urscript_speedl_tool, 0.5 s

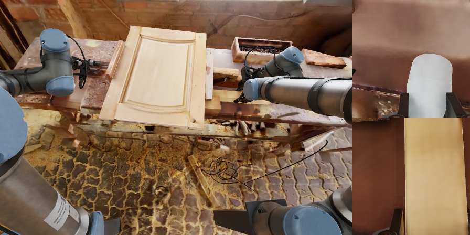R 334 737 506, -38 92 2, 6 0 100, 46. L -476 662 526, -39 89 22, -6 21 -98, 31. Camera 761, 4 89 46, 100 -4 0

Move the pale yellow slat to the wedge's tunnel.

speedl(in_tool([0.003, -0.001, -0.007, -0.01, 0.00, 0.00]), a=5) # right
rq_move(248) # right
speedl(in_tool([-0.007, 0.007, 0.024, 0.03, -0.32, 0.07]), a=5) # left
rq_move(254) # left
